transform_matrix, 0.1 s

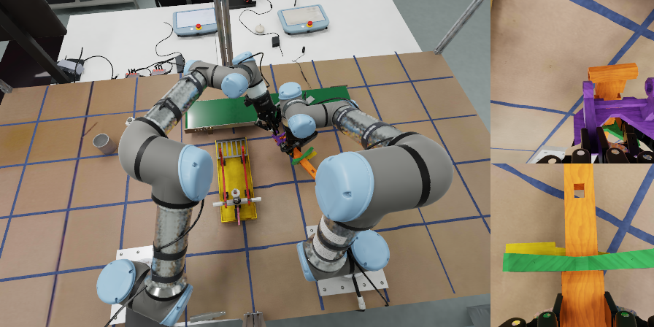R 430 -261 67, -25 -14 -96, -49 87 0, 38. L 496 -179 147, -50 -35 -79, 49 -87 8, 10. Camera -36 -11 1019, 42 -3 -91, -11 -99 -2
right matrix: -0.836 -0.488 -0.250 0.430 -0.468 0.873 -0.140 -0.261 0.287 0.000 -0.958 0.067; gripper: 0.038
left matrix: 0.715 0.488 -0.500 0.496 0.347 -0.869 -0.353 -0.179 -0.607 0.079 -0.791 0.147; gripper: 0.010

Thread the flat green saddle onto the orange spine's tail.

right gripper: 0.000
left matrix: 0.716 0.488 -0.499 0.491 0.347 -0.869 -0.353 -0.181 -0.606 0.080 -0.792 0.146; gripper: 0.000
